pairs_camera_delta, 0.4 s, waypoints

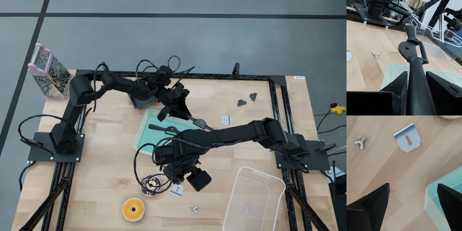R 46 200 903, 0 54 84, -61 -67 43, 50. L 58 5 1010, 75 66 -7, -52 52 -68, 18. Camera 1029, 1 -41 -91

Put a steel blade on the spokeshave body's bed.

R: position x=-29 y=+66 z=+41 rotation rx=+4.4 ry=-11.8 rz=-20.4 grip=+1 | L: grip=-18
